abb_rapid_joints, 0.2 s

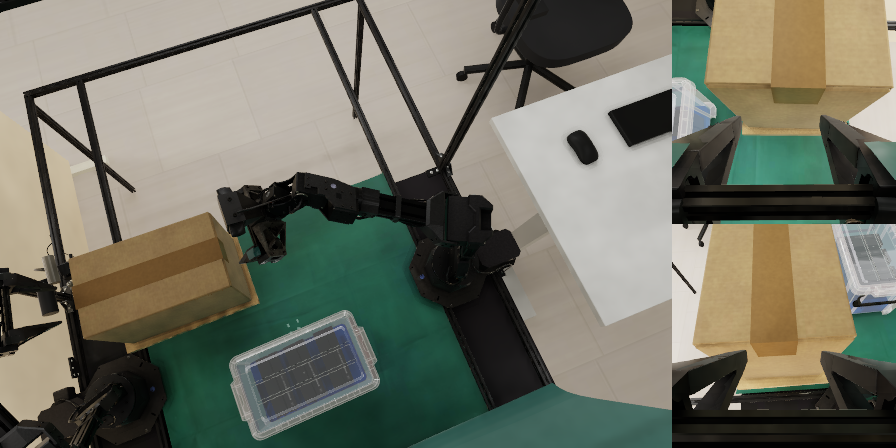R joints 110 -27 6 -50 120 91, -176 -385 252, 3 72 -69, 100 -7 -2, 61. L joints -27 5 -24 22 67 -28, -163 -15 239, 2 -72 -69, -100 -1 -1, 61. Camera 118 90 1105, -28 10 -96, 37 93 -1
T_ROB_R: MoveAbsJ [109.5,-27.0,5.7,-50.0,120.2,90.8], vmax, fine, tool0;
T_ROB_R: g_MoveTo 61.2;
T_ROB_L: MoveAbsJ [-26.6,5.5,-23.8,22.2,67.4,-28.5], vmax, fine, tool0;
T_ROB_L: g_MoveTo 61.3;

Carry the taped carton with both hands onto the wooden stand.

T_ROB_R: MoveAbsJ [109.9,-25.5,5.6,-50.3,120.8,90.6], vmax, fine, tool0;
T_ROB_R: g_MoveTo 61.5;
T_ROB_L: MoveAbsJ [-27.3,5.2,-24.4,21.2,67.6,-27.6], vmax, fine, tool0;
T_ROB_L: g_MoveTo 61.6;
